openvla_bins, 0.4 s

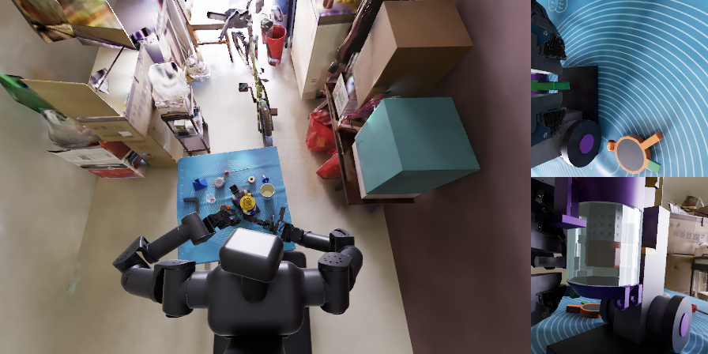R -112 221 1235, -93 -33 16, 6 29 96, 22. L -163 219 1234, 40 3 92, -57 -78 27, 21. Camera 1341, -1 -35 -94

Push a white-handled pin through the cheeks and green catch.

134 131 126 128 128 128 75 125 126 123 128 128 128 69
